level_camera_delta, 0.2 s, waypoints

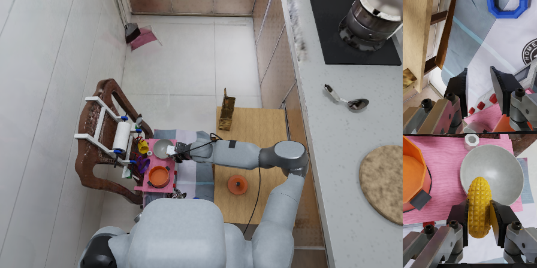R -143 1224 436, -48 84 27, 16 -22 96, 23. L -80 1260 233, 38 73 56, -67 64 -38, 23. Camera 1420, 1 91 41, 100 -1 0

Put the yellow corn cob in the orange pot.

R483495475495498501477 L513521487497497491501
